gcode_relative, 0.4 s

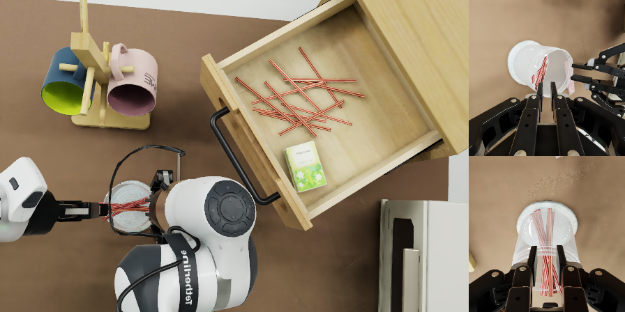R 539 -64 107, -1 35 -94, -100 -5 -1, 23. L 529 29 129, 3 -60 -80, 5 -80 60, 13. Camera 553 -140 1010, 10 -8 -99, 5 -99 9

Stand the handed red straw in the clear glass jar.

T1 G91 G1 X0.0 Y0.0 Z0.0 A0.0 B0.0 C0.0 S23.5
T2 G91 G1 X0.1 Y-0.6 Z0.3 A0.0 B0.0 C0.0 S13.7
